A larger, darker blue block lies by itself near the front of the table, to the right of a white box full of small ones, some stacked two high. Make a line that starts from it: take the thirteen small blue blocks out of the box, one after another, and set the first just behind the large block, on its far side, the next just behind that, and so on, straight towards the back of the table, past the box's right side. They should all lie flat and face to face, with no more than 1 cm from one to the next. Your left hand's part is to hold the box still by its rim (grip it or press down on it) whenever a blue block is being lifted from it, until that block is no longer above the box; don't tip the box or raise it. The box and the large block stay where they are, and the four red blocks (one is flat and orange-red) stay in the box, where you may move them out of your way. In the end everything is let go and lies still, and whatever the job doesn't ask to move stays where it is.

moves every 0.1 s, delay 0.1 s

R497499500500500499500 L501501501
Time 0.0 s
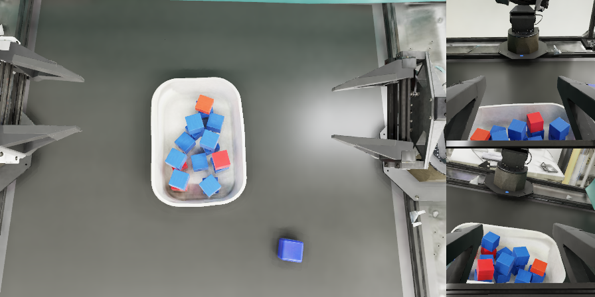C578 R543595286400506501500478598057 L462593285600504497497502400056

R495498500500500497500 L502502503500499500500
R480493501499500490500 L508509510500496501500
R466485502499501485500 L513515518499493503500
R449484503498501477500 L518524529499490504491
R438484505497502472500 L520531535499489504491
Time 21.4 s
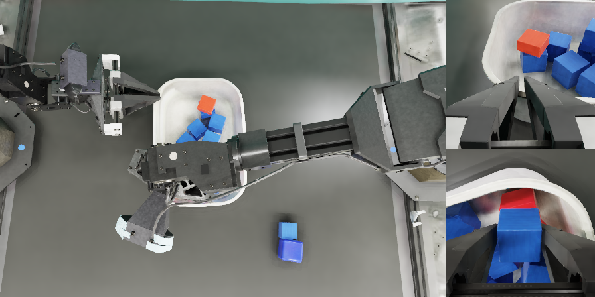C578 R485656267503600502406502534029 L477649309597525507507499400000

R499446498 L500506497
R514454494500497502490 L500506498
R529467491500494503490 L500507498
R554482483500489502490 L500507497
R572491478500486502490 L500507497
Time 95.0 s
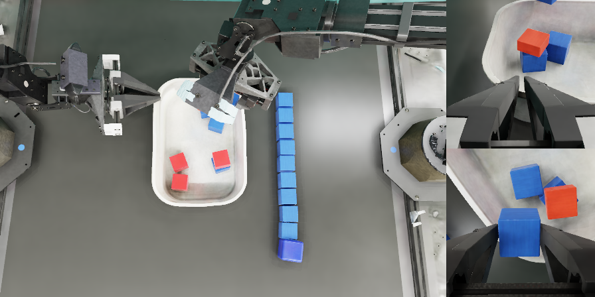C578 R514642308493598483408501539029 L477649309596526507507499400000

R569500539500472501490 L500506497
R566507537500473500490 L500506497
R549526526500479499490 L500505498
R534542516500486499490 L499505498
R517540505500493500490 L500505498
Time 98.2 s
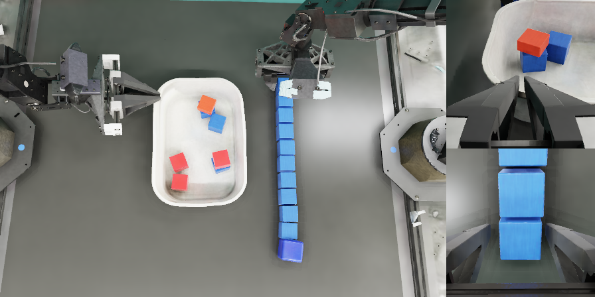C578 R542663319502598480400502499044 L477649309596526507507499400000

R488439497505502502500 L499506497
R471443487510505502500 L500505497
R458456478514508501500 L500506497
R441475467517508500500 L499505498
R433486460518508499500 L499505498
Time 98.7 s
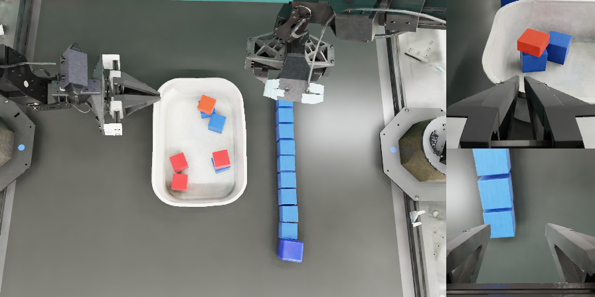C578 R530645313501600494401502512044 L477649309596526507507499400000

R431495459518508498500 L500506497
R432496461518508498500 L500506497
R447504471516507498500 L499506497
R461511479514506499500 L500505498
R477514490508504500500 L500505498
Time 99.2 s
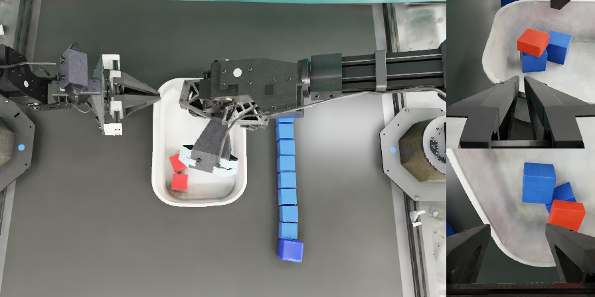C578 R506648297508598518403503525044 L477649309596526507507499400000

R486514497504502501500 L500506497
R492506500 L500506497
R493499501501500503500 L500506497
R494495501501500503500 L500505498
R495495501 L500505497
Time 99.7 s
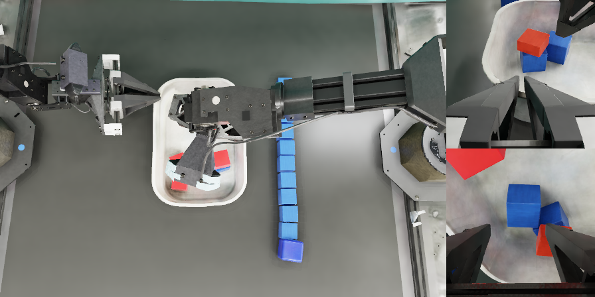C578 R503653297509597521404503527044 L477649309596526507507499400000

R496495501 L500506497
R496495500 L499506497
R496495501 L500505498
R496495500 L499506498
R496495501 L499506497
R496495500 L500505497
R496495500 L499506497
R496495500 L500505497
R496495500 L500506497
R496495500 L500506497
R497496500 L500505497
R497496499 L500505497
R496504499501501502500 L500505498
R495512498501503503500 L500505498
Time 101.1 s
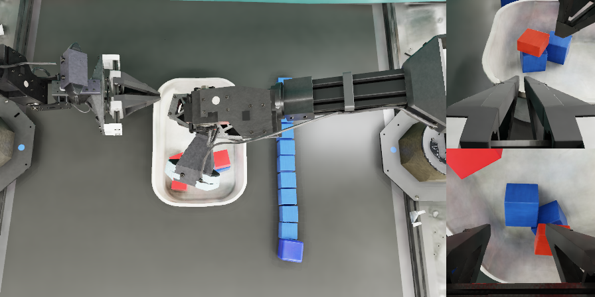C578 R503653297508597522404502528044 L477649309596526507507499400000

R497521498 L499506497
R500528498 L500505498
R501524497 L500505498
R501518498 L500506497
R501511498500499499474 L499505497
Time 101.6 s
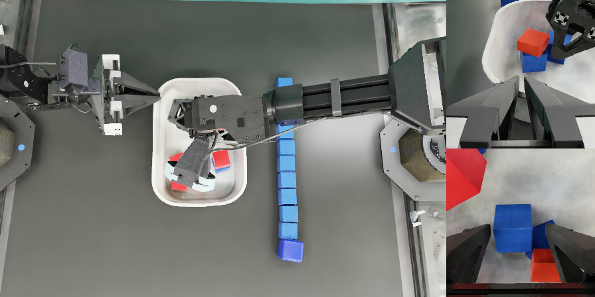C578 R501662297506597522405499530044 L477649309596526507507499400000

R502506498500499499474 L499506498
R502503498500500499485 L500506497
R501502497500499500489 L500505497
R500495498500499500489 L500506497
R500487499500499499489 L499506498
R500462499 L499506497
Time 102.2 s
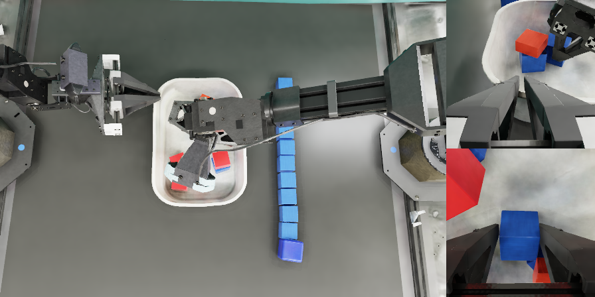C578 R502663297508597522405501530030 L477649309596526507507499400000

R499437499 L500506497
R506437507500497503490 L500505497
R516448515500494503490 L500506497
R535470531500491502490 L500506497
R551485545500490501490 L500506497
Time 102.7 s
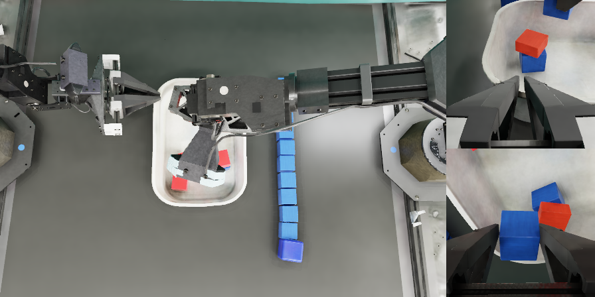C578 R508644300507597522402502522030 L477649309596526507507499400000

R560493555500490501490 L500505498
R564495556500490501490 L500505497
R562502553500490501490 L500506497
R559508548500489501490 L500505498
R543527535501492500490 L499505498
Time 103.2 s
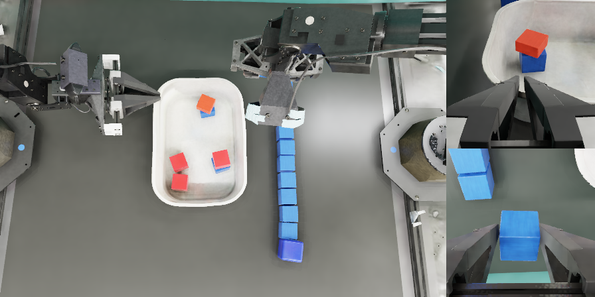C578 R534644324502597522400501504030 L477649309596526507507499400000

R530542522500495500490 L500506497
R514539506500496500490 L500505498
R508532500 L500506497
R505519498 L500505497
R504510499 L500506497
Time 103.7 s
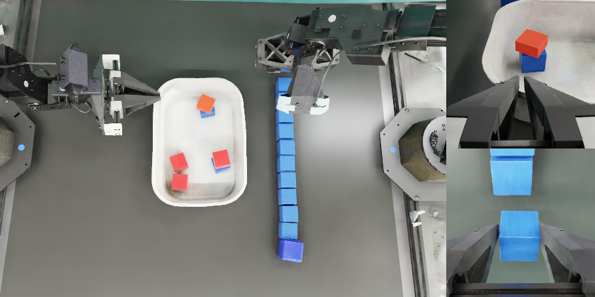C578 R540656329499597523400499499030 L477649309596526507507499400000

R503506499 L500505497
R504506499 L500506497
R504505499 L500506497
R503504499 L500505498
R503504499 L499506498
R503504499 L499505498
R503504499 L500506497
R503504499 L500506497
R503504499 L500505497
R503503499 L500505497
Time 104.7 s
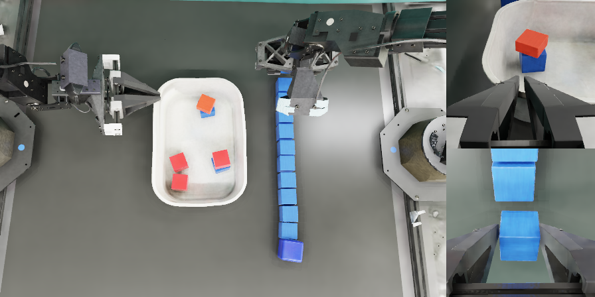C578 R541657329500597523400500499030 L477649309596526507507499400000

R502501500 L499506497
L499506498
L500506497
R502507497500498499490 L500505498
R502513494500497499490 L500505497
R501516493 L499506498
R499516493 L500506497
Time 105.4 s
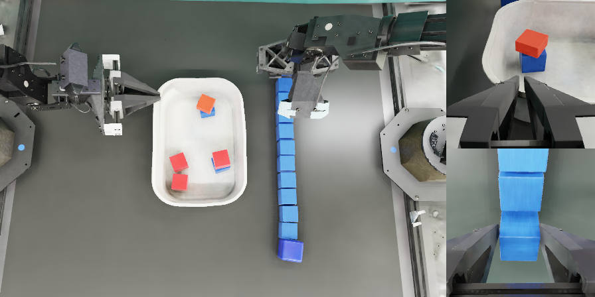C578 R542661328501597523400501497029 L477649309596526507507499400000

R499514495 L499506498
R499510496 L500506497
R499506498500499500516 L499506498
R499503498500499500516 L500506497
R499503498500499500511 L500506497
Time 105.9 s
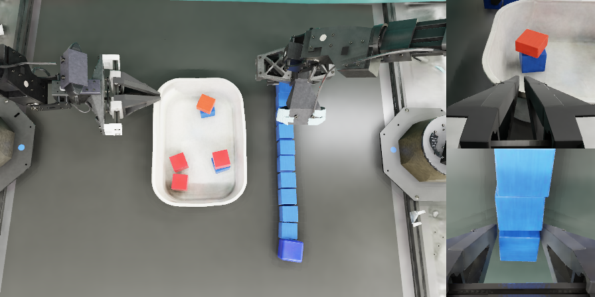C578 R542664327501597523400501497043 L477649309596526507507499400000

R499502498 L500506497
R498494498 L500505497
R497486499 L499506498
R494460496 L499506498
R488435493499498503500 L500505497
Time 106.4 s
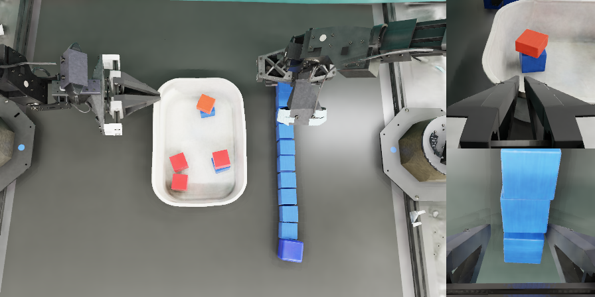C578 R543661326503598522400504497044 L477649309596526507507499400000

R476430476497496503500 L500505497
R467436462496495502500 L500506497
R457459445494492502500 L500505498
R451477436493492502500 L499505498
R448490432492493501500 L500505498
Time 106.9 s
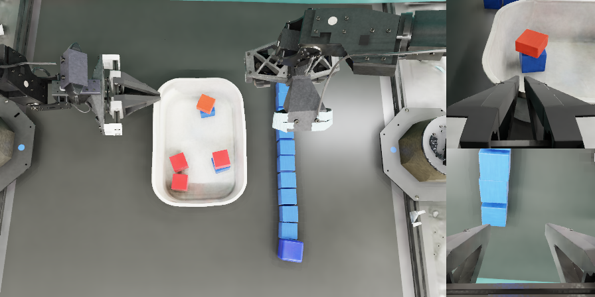C578 R530640309500599515401502490044 L477649309596526507507499400000

R447495431492493500500 L500506497
R450496434493493500500 L500505497
R451495436493493501500 L500505497
R461499449493494501500 L500506497
R471503462494496501500 L500506497
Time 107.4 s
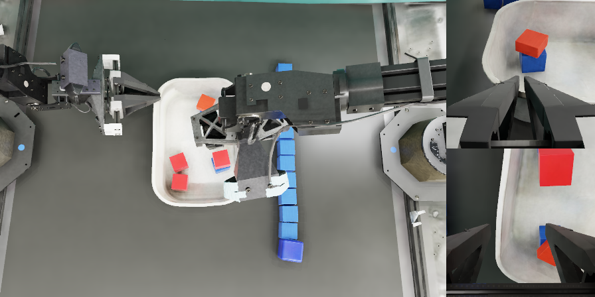C578 R510640282501600505402502479044 L477649309596526507507499400000

R482507479497498501500 L499505498
R490510490 L500505497
R494505495 L500506497
R495500496 L500505497
R497498496 L500505498
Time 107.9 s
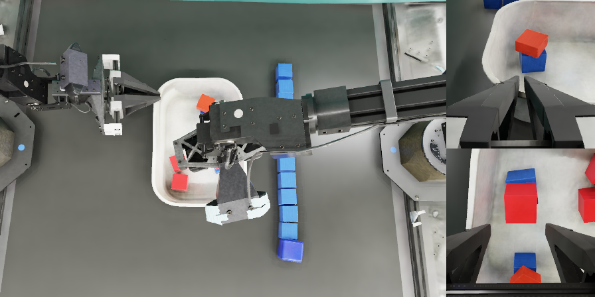C578 R506644277502600503403502478044 L477649309596526507507499400000

R498497496 L500505498
R498497496 L500506497
R498497496 L500505498
R498497497 L500506497
R499496498 L500506497
R498497498 L499505498
R498496498 L500505497
R499496498 L500506497
R499497498 L500506497
R499496498 L500505497
R499497498 L500505497
R499497499 L500506497
R499497498 L500505498
R499496498 L499505498
R500505497499500502500 L499506498
R501514496 L499506497
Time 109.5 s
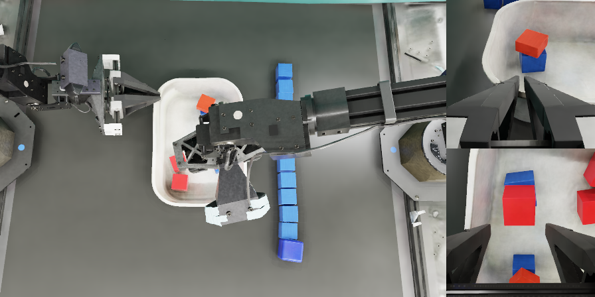C578 R506645277501600503403502478044 L477649309596526507507499400000

R501522496 L500506497
R500527496 L499505497
R500523498 L500505497
R501518499 L499506497
R501510499499500500473 L500505498
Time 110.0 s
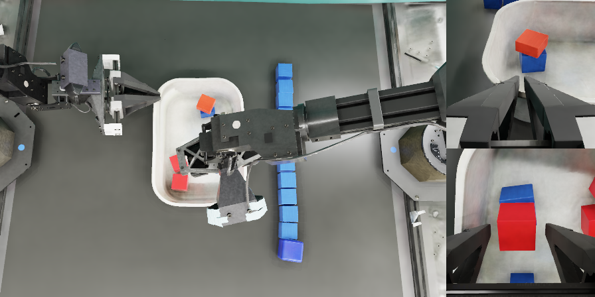C578 R506654276500600502403500478044 L477649309596526507507499400000

R501505499499500500473 L500505498
R501502499500500500484 L499506497
R501502499500500500488 L500505497
R500495500500500500488 L500505498
R499487499500500500488 L500506497
R495482504 L500505498
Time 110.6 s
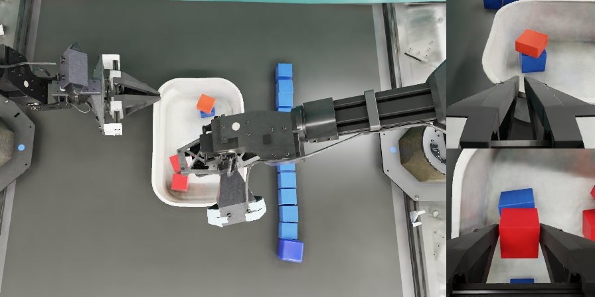C578 R507655276501600502402501478029 L477649309596526507507499400000

R488477509 L500506497
R478482522 L500505498
R471489535 L500505498
R472503537 L500505497
R476512533500501500490 L500505498
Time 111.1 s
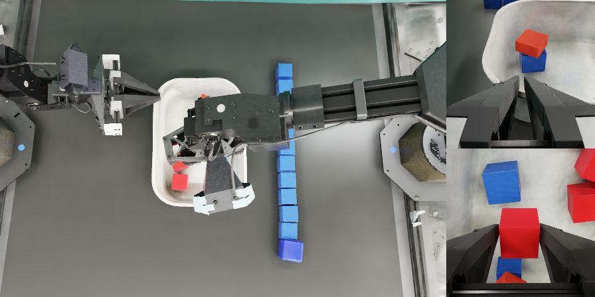C578 R499651284501600502403501478029 L477649309596526507507499400000

R485514519 L500505498
R491513509 L500505498
R495506503 L499505497
R496500503 L499506496
R497497502 L500506497
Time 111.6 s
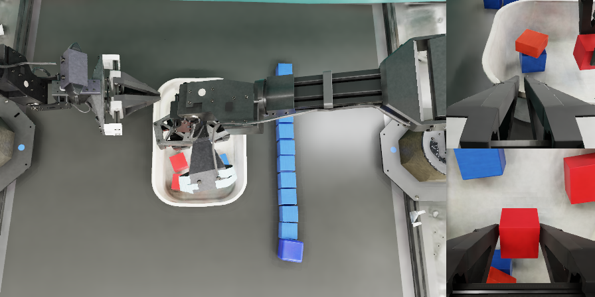C578 R496657288502600501402502478029 L477649309596526507507499400000

R497497502 L500505497
R497496502 L500506497
R497497502 L499506497
R498497502 L499506497
R497497502 L500505498
R498497502 L500505498
R498497502 L500505498
R498497502 L500506497
R498497502 L500505497
R498497502 L500505497
R498497502 L500505497
R498497502 L500505498
R499503502 L500506497
R499510502 L499506497
R500515502 L500505497
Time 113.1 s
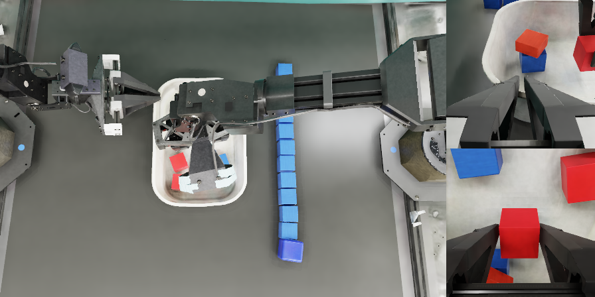C578 R495658288500600502403501477029 L477649309596526507507499400000

R502519501 L500505497
R503516501 L499506498
R503512501 L499506497
R504508501500500499518 L499506497
R503505501500500499518 L500505498
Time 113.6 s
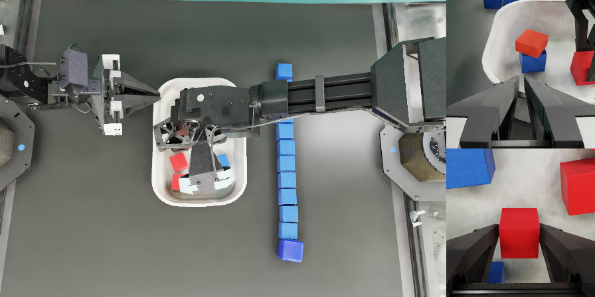C578 R494663288500600502403500477033 L477649309596526507507499400000

R503504501500500499512 L500505498
R503503501 L500505497
R502495501 L500505497
R501488502 L500505497
R501466501500508500500 L500505498
R501445499501514501500 L500506497
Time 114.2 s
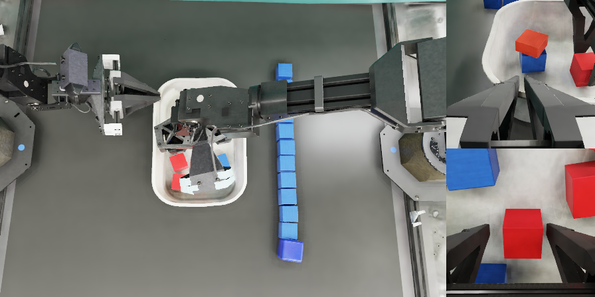C578 R495661288503600501402503479045 L477649309596526507507499400000

R504447494501530502500 L500506497
R506458489501542503500 L500505498
R510476481500548502500 L500505497
R515485475500549502500 L500505497
R518491474500550501500 L500505497
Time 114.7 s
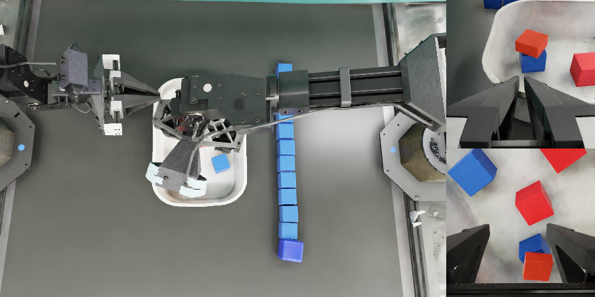C578 R498648285503600502410502544045 L477649309596526507507499400000

R518493475500550501500 L499506498
R515499480500546501500 L500505497
R512503484500544501500 L499506497
R507508490500529502500 L499506497
R504511493500516502500 L499506498
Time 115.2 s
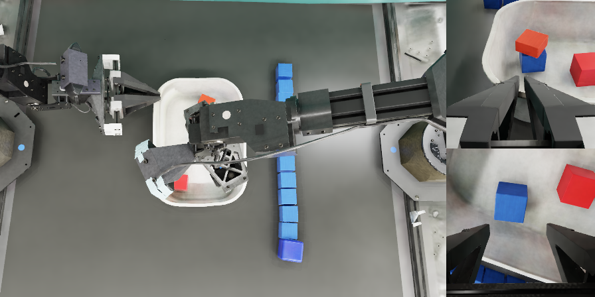C578 R503650279504600501460501592045 L477649309596526507507499400000

R502507495500506501500 L500505497
R502501497 L500505498
R502500497 L500506497
R502500497 L500505497
R502499497 L500505497
R502499497 L500505498
R501499497 L500505498
R502499497 L499506498
R502499497 L499505498
R501499497 L500505497
R502500497 L500506497
R502499497 L499506496
R502499497 L500505498
R501499497 L500505498
R503504497 L500506497
R504508496 L499506497
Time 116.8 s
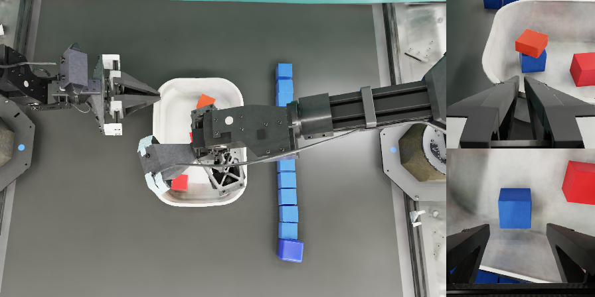C578 R503652279503600501465500594045 L477649309596526507507499400000

R505512496500501501500 L500505497
R506514495 L500505498
R505521496 L499505497
R503527497 L500506497
R503526497 L500506497
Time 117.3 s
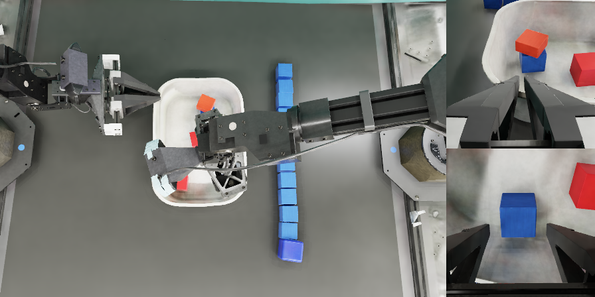C578 R504659279501600501465500594045 L477649309596526507507499400000

R503520497 L500505497
R502512497500500500472 L500506497
R503507497500500500472 L499506498
R502504497500500500484 L500505498
R503504497500500499489 L500506497
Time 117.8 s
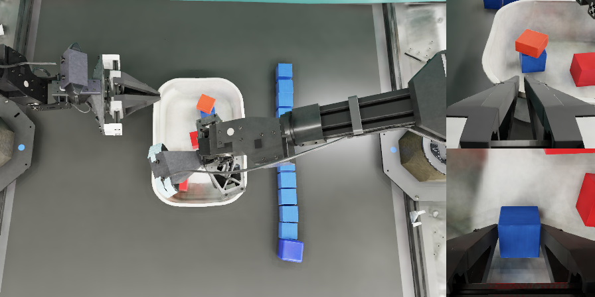C578 R504663279501600501465500594029 L477649309596526507507499400000

R502497497500500499489 L499505497
R501489497500500499489 L500505498
R503464502500497500490 L500505498
R504440508500494501490 L500506497
R512436527500485503490 L500505497
R521446544500477503490 L500505498
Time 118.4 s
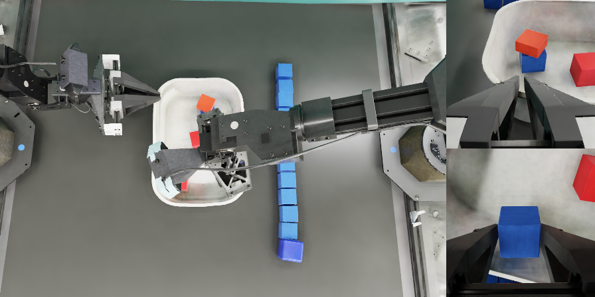C578 R507650280504600501455501589029 L477649309596526507507499400000

R531468563500471502490 L500506497
R539486570500468500490 L500506497
R542495573500466500490 L500505497
R542497572500466500490 L500505497
R543499570500466500490 L500505498
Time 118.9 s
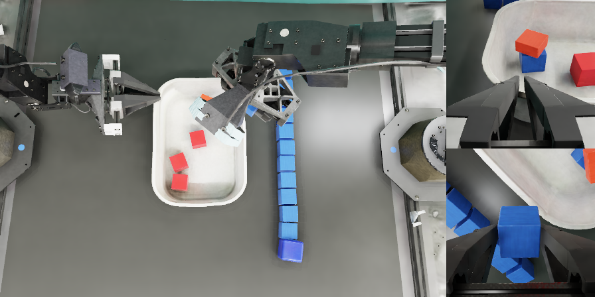C578 R522642309502600502415501553029 L477649309596526507507499400000

R543499570500466500490 L499506497
R541505566500468500490 L499506498
R538510561500471500490 L500505497
R528528543500479500490 L500506497
R520544526499487500490 L499506498
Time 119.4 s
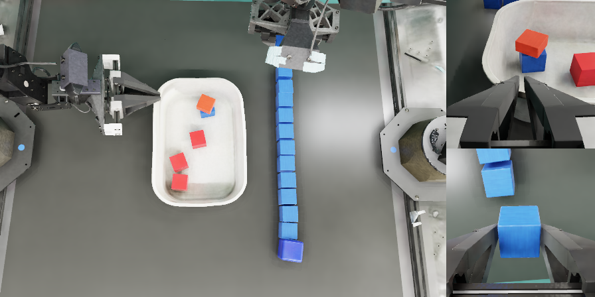C578 R539644337500600503400500505029 L477649309596526507507499400000

R510543508499493499490 L500505498
R506532499 L500505498
R504518496 L500505497
R504511496 L499506497
R503507497 L500505498
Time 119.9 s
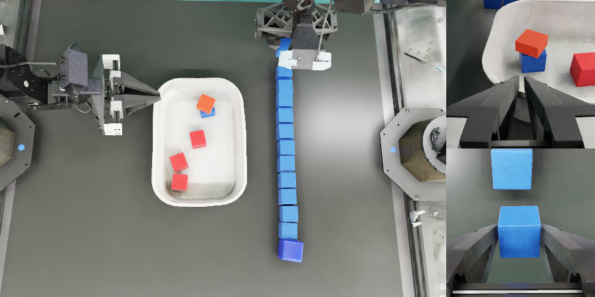C578 R540655339499600503400499499029 L477649309596526507507499400000

R504506497 L500505497
R503503498 L500505498
R502503498 L500506497
R502503498 L499505497
R502503498 L499506497
R502503498 L500506497
R502503497 L500505498
R502502498 L499505498
R502502498 L500505498
R501501498 L499505497
L500506497
R501501499 L499506497
L500506497
L500505498
L499505497
L500505498
R500507496 L500505498
R500513494500501500490 L500506497
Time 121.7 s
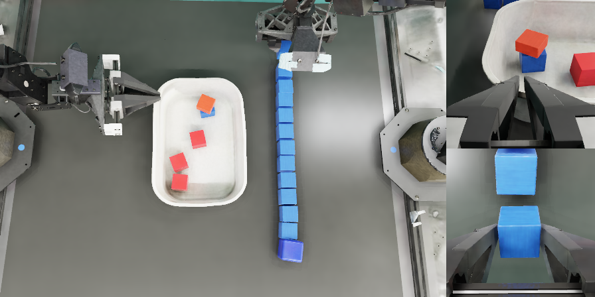C578 R541657339500600502400501499029 L477649309596526507507499400000

R500518492 L500505497
R500519493 L500505497
R500516495 L499506498
R500513495 L499506498
R500507496500501500518 L500505498
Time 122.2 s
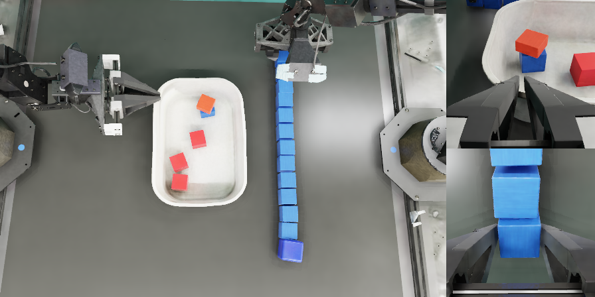C578 R541664337500600502400500499029 L477649309596526507507499400000

R500504498500500499518 L500506497
R500503498499500499513 L500505497
R500502498 L500506497
R498491499 L500505497
R497481500 L499505497
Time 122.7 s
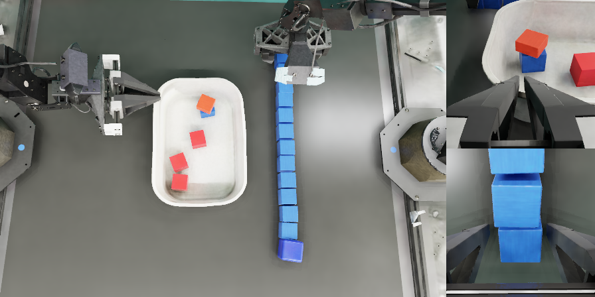C578 R542665336502600501400502499046 L477649309596526507507499400000

R492454498501502501500 L500506497
R486430496501504502500 L499506498
R468434483502508502500 L499505497
R453450471501511502500 L499506497
R437472458501512502500 L500506497
